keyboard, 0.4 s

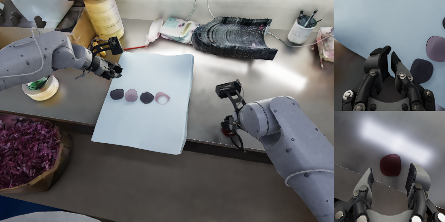R 172 646 291, -12 92 37, 97 2 26, 61. L -242 657 524, 51 83 23, 40 1 -92, 0. Camera 697, -6 88 47, 100 7 0

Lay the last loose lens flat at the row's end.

R> d1 f27 q1
